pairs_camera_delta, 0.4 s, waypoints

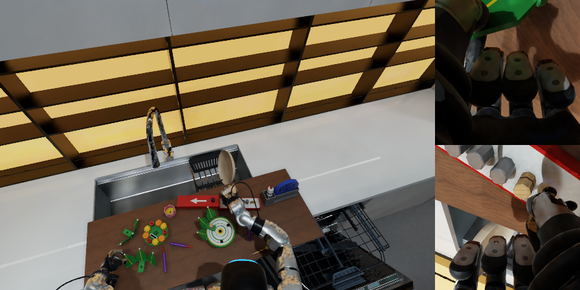R 58 251 1039, 11 62 78, 41 68 -60, 13, tips 14 -93 141, 11 -116 139, 12 -90 92, 28 -90 92, 44 -95 87. L -352 440 883, 75 19 63, -58 -25 77, 4, tips -4 104 130, -7 119 129, 0 97 84, 14 99 85, 28 102 82. Camera 1038, -1 -63 -78

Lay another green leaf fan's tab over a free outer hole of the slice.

R: position x=-5 y=-8 z=-5 rotation rx=+1.2 ry=-0.9 rz=+0.2 grip=-7 thumb thumb_x=+0 thumb_y=+1 thumb_z=+0 index index_x=+0 index_y=+0 index_z=+0 middle middle_x=+0 middle_y=+0 middle_z=+0 | L: position x=+0 y=-1 z=+0 rotation rx=-0.1 ry=+0.1 rz=+0.3 grip=-4 thumb thumb_x=+0 thumb_y=+0 thumb_z=+0 index index_x=+0 index_y=+0 index_z=+0
